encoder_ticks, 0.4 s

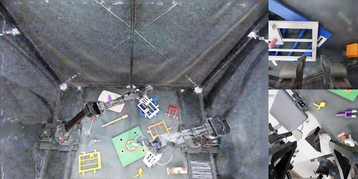R joints 17 -4 -6 20 87 60, -180 -124 306, -39 11 -91, 66 -66 -36, 63. L joints 28 52 -42 6 54 -19, 311 -116 35, 25 -35 -90, 74 67 -6, 32. Camera -197 -1 1249, 44 -2 -90, 2 -100 3
2238,2003,1976,2272,3034,2728,63,2362,2643,1572,2112,2660,1829,32

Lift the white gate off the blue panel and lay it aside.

2238,2003,1976,2272,3034,2728,64,2364,2648,1549,2113,2654,1836,32
